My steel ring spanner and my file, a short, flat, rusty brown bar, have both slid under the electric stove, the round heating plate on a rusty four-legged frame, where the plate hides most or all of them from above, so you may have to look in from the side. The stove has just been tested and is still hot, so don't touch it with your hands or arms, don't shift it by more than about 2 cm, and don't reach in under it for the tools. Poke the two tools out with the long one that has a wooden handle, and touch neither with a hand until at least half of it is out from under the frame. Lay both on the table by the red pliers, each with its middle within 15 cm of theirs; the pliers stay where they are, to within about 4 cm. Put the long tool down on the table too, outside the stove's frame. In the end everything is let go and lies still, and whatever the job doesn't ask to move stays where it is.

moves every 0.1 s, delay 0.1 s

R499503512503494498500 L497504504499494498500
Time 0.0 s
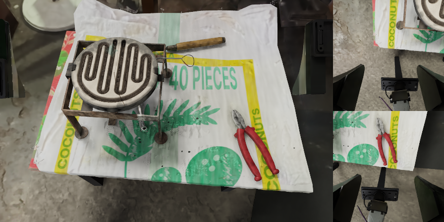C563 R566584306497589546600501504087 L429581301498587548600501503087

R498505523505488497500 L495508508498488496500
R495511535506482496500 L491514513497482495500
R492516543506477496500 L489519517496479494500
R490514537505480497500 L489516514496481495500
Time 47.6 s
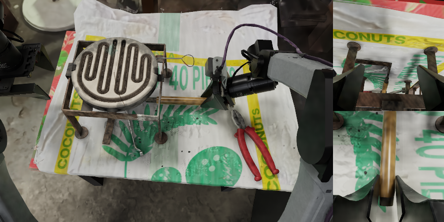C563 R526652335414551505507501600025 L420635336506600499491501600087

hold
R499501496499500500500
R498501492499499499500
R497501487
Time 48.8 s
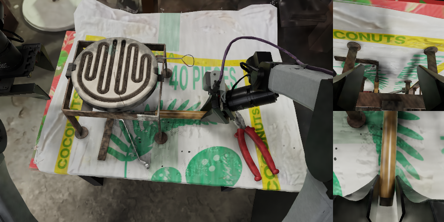C563 R525653323416554501505505600025 L420635336506600499491501600087

R498496495504500501500
R498496496504500501500
R498497495503500501500
R497497496
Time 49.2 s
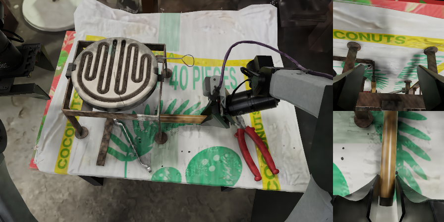C563 R525653320416554501504504600025 L420635336506600499491501600087

R497497497
R497497496
R497497495
R498496498
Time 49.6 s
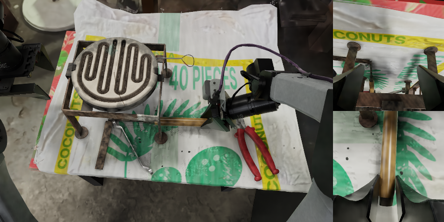C563 R525653317416554501504504600025 L420635336506600499491501600087

R498496501
R498497503
R498497503
R498497503
R498497503
R498497503
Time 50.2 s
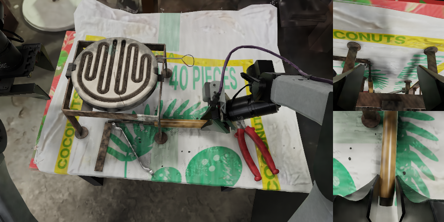C563 R525652317416555502504503600025 L420635336506600499491501600087

R498497503
R498497502
R499497502
R499498501
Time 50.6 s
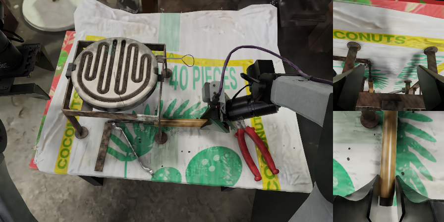C563 R525652317416555503504501600025 L420635336506600499491501600087

R499498501
R499498500
R499498500
hold
R502499503499500500500 L495499495503506503500
R504499506 L490499490506513506500
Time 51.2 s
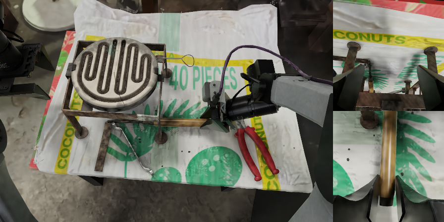C563 R525652317416554503504501600025 L420635336506600499492501600087

R513497510498501499490 L486496477509519509500
R522495513498503498490 L482484470513523512500
R520499509497503498490 L480478481514517512500
R530502504496506498490 L477478483515517513500
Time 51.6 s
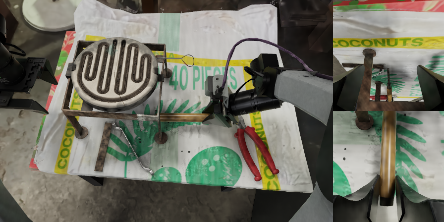C563 R528648322416554506506498600025 L420636325503600501509498600087

R537502501495507497490 L479485480514519513500
R533502502496506497490 L484492479509516511500
R537499501497508497490 L483488483510515511500
R539498498497510497490 L484488486511515512500
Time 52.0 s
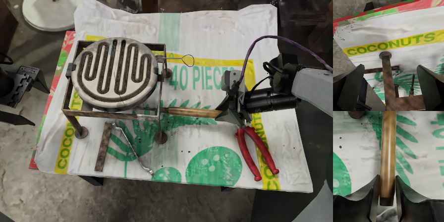C563 R537647323417554512515501599025 L417634318497600509524492597087

R546496496497512496490 L485490480511516512500
R551494494498516496490 L486488477511517513491
R549493490498517496490 L485487479512518513491
R543496487498516496490 L486488483512518513494
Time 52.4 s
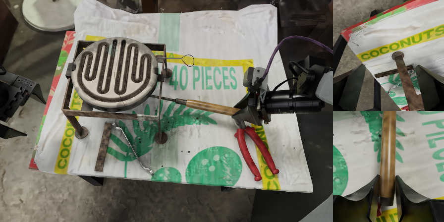C563 R551644323420554526531500595025 L416633309493598516539488591079

R543500496497518497490 L488490481513519514494
R545504505497521498490 L491492478513520514494
R535506507498517498490 L492492485511516512500
R526508519500516500490 L494491491512515511494
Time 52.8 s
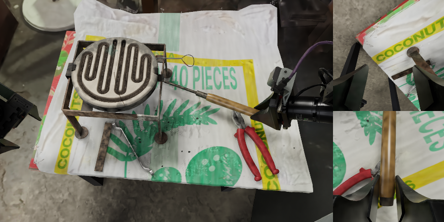C563 R563643323426554540549502587025 L415632299488596525555486582074

R518508532501516501490 L496493494512515511494
R517508541502517502490 L499496490512515510500
R509512546503515503490 L502494491513515511495
R499518547503512505490 L504494495514516511495
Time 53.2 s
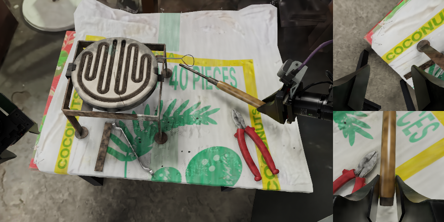C563 R567642332432551553561500579025 L416633294485593532567486573067

R493522542502509505490 L506495498513515509500
R489524538502507505490 L512497502514517510494
R488523537504505503490 L518499504515519511494
R492526526503503501490 L526501507517522511491
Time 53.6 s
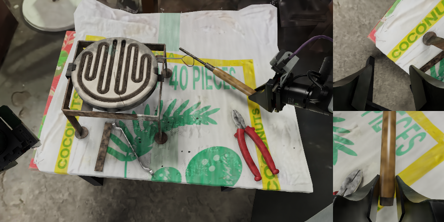C563 R562647342432546557565502576025 L420635289483590541577486562059

R497530515 L528500511518523512494
R503528507 L529500517519522512491
R506525505500502498490 L529501521520522512494
R506521506500502498490 L529501524521521512493
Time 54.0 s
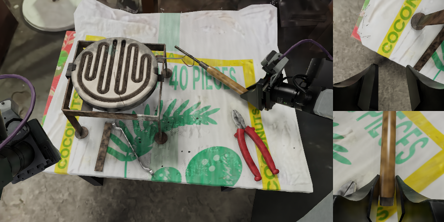C563 R560652344431545557565503576025 L432639289489584554591487539048

R506519506500502497490 L528501527522520512500
R506517505500502498514 L528501527523519512500
R505516504499502498512 L527501527524518511500
R505516503499502498509 L516494525521512508500
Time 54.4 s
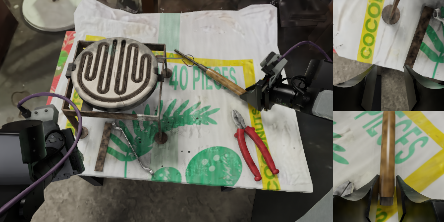C563 R560652345432544558565502576036 L444645291498577564599491514045

R505514502498502498508 L512492521520509506500
R505512502498502498508 L511491518520508505500
R504509501498502498506 L513495512518509505500
R504507501498501498500 L512495511516508504500
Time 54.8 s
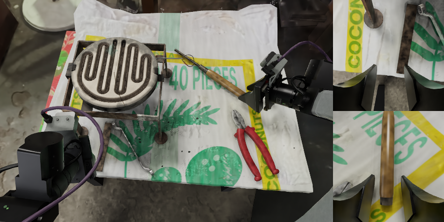C563 R560653345432544558565502576043 L449649291503571571600494502045

R504507501498502498500 L507490514515504503500
R504507501498502498500 L505489513514503502500
R504507501498502498500 L505489512513503502500
R504507501498501498500 L505490510513503502500
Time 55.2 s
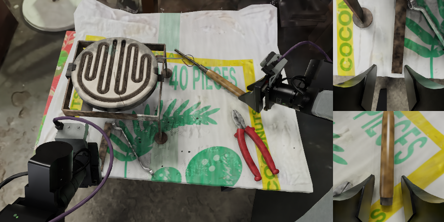C563 R560653345432544558565502576043 L451650291505568573600496496045

R505507501498502498500 L505491510512503502500
R504507501498501498500 L505492509512503501500
R504506501498501498500 L505492509512503501500
R504506501 L504490510512502501500
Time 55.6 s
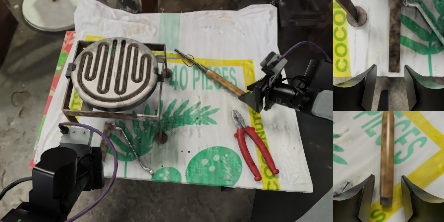C563 R560653345432544558566502575043 L453652289508567574600497492045

R504505502 L502488512511501501500
R503502503 L501486513511500500500
R502499503 L500486513510500500500
R502499502 L500487512510500500500
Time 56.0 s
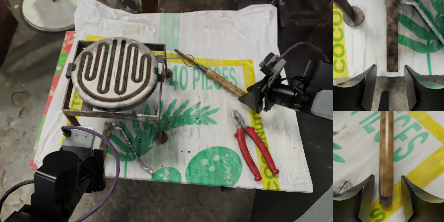C563 R561655345433546558566503575043 L453652289509566575600498491045

L500487512510500500500
L500488511509499500500
L500491509507499500500
L500494506504500500500
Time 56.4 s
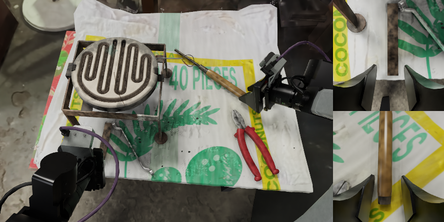C563 R561654345433546558566502575043 L453650292508560579600498491045

L501497503
L501499501
hold
hold
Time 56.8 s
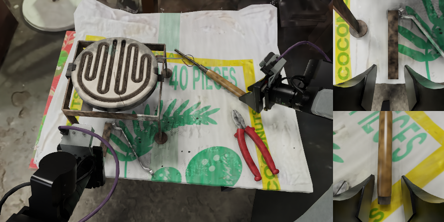C563 R561654345433546558566502575043 L453649293508559581600499491045

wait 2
R503488497499501500500
R507477495498503500500
R494475488498506499500
R482473482499509496500
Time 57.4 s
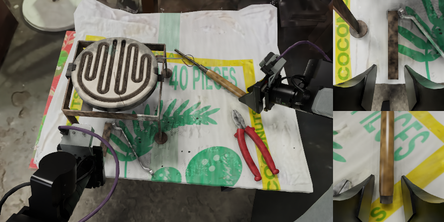C563 R561654344433548557567505574043 L453649293508559581600499491045

R477477480500509496500
R471484480500508497500
R471489481500509497500
R470491477499510497500
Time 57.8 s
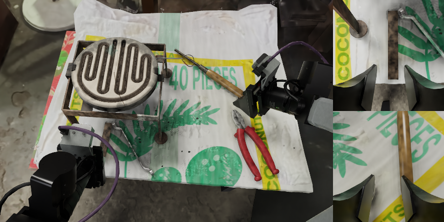C563 R552650336438553558570505571043 L453649293508559581600499491045

R481488487501509498500
R482486489502509498500
R480488485502510498500
R473491476501511498500
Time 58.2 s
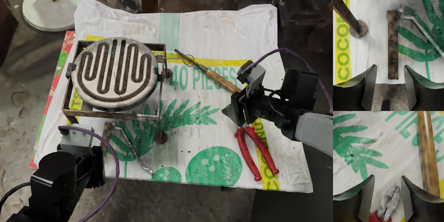C563 R544650329442556559574505567043 L453649293508559581600499491045

R468489475502510498496
R471488478503512498500
R474489480503513499500
R475491479504514500500
